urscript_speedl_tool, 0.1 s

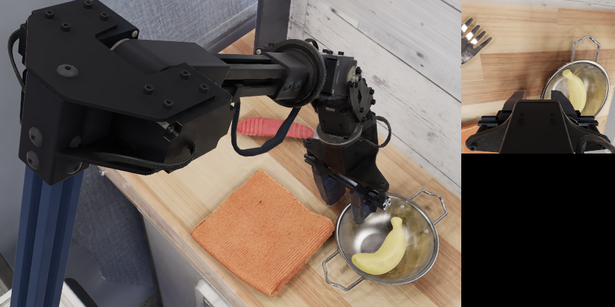R 115 575 323, 21 96 -20, 64 -29 -71, 29. Camera 605, 0 84 55, 100 0 0

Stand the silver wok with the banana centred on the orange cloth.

speedl(in_tool([0.002, -0.005, 0.011, 0.00, 0.00, 0.00]), a=5)
rq_move(130)
